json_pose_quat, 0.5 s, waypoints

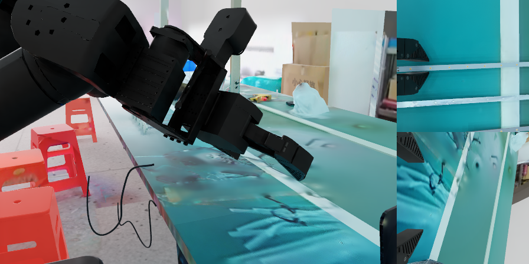R 366 -451 154, 74 30 -60, 37 -93 -1, 108. L 397 613 19, 14 -1 -99, -1 -100 1, 19. Camera 85 -878 340, 34 91 -26, 94 -35 0
{"right": {"position": [0.366, -0.451, 0.154], "rotation": [0.088, -0.880, -0.168, -0.436], "gripper": 0.108}, "left": {"position": [0.397, 0.613, 0.019], "rotation": [0.004, 0.998, -0.006, 0.070], "gripper": 0.019}}

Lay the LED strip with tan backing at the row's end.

{"left": {"position": [0.395, 0.614, 0.107], "rotation": [0.003, 0.998, -0.007, 0.070]}}
